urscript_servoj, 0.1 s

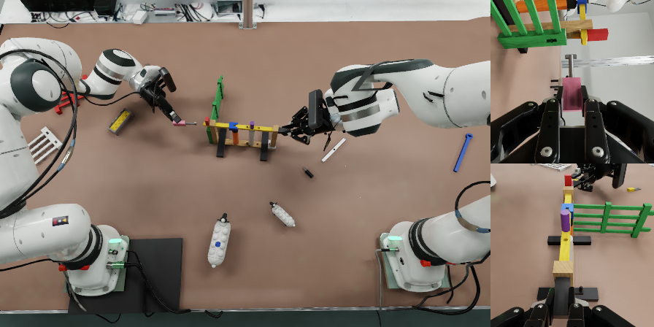R joints 17 7 23 -142 106 149 -143, 366 -114 146, 7 77 -64, 100 -9 1, 19. L joints 11 56 -20 -92 -39 78 58, 419 267 126, -74 -67 -5, -8 1 100, 24. Camera -85 30 1055, 34 0 -94, -1 -100 0
servoj([0.2970, 0.1294, 0.4044, -2.4827, 1.8486, 2.5928, -2.4985]) # right
rq_move(202) # right
servoj([0.1999, 0.9702, -0.3543, -1.5991, -0.6825, 1.3570, 1.0157]) # left
rq_move(186) # left

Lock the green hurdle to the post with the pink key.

rq_move(255) # right
servoj([0.1445, 1.1126, -0.3539, -1.4469, -0.6494, 1.2889, 0.9490]) # left
rq_move(255) # left
